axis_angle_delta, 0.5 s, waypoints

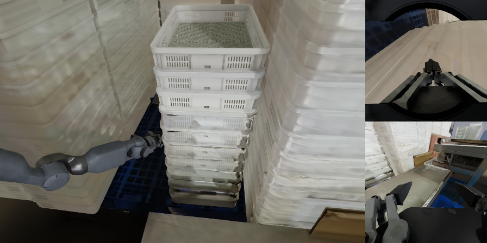R 416 -341 308, 93 25 -28, 26 -96 2, 98. L 597 716 100, 60 65 -46, 36 30 88, 0. Camera 514 -258 997, 13 76 -63, 98 -20 -4

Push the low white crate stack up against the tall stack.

left position: -6.0 -1.5 2.2; rotation: 0.29 -0.83 -0.48 0.5; gripper: 8.1
